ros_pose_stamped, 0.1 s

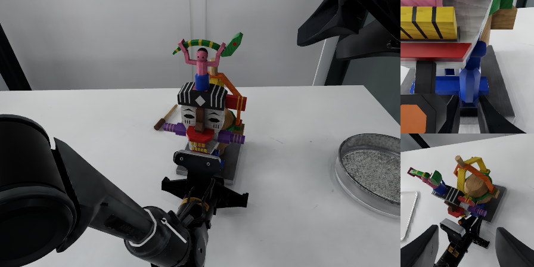R 295 -164 352, 62 43 -66, 18 -90 -40, 50. L 387 -42 31, 92 -24 -32, -26 -97 0, 16. Camera -2 -21 470, 76 1 -65, 0 -100 -1
right_pose: {position: {x: 0.2949, y: -0.1636, z: 0.3522}, orientation: {x: -0.910, y: -0.015, z: -0.345, w: 0.228}}
right_gripper: {position: 0.0502}
left_pose: {position: {x: 0.3871, y: -0.0419, z: 0.0308}, orientation: {x: 0.805, y: -0.106, z: 0.579, w: 0.076}}
left_gripper: {position: 0.0165}

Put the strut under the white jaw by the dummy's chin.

right_pose: {position: {x: 0.2948, y: -0.1636, z: 0.3521}, orientation: {x: -0.910, y: -0.015, z: -0.345, w: 0.227}}
right_gripper: {position: 0.0501}
left_pose: {position: {x: 0.3891, y: -0.0374, z: 0.0298}, orientation: {x: 0.804, y: -0.104, z: 0.580, w: 0.080}}
left_gripper: {position: 0.0000}
